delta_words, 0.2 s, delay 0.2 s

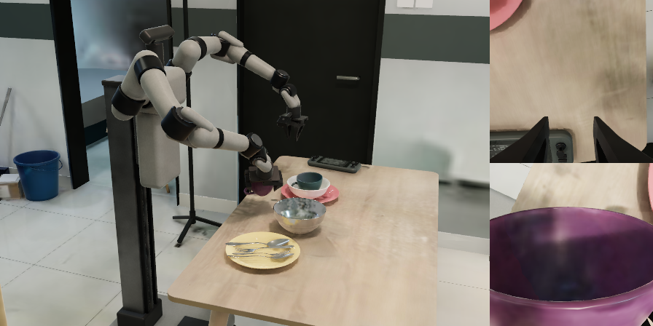R 63 757 1804, -4 86 51, 100 0 9, 83. L 195 668 2126, -1 100 0, -86 -1 51, 31. Camera 840, 0 34 94, 100 0 0

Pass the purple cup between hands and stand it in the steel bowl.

R right 1 up 5 tipaway 0 close 41 L right 0 open 1
